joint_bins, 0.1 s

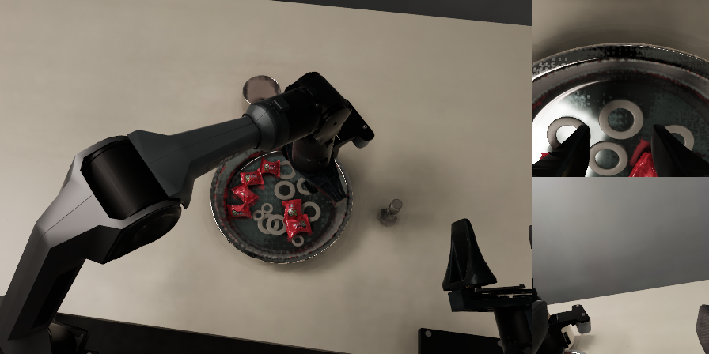R joints 11 1 -1 18 5 1, 180 -257 249, 98 20 4, 20 -93 -31, 100. L joints -40 133 -106 -2 67 6, 320 -46 38, 2 -2 -100, -79 -61 0, 42. Camera -13 -19 741, 42 6 -91, 13 -99 0

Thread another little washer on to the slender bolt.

128 128 128 128 128 128 255 128 125 131 127 129 118 104
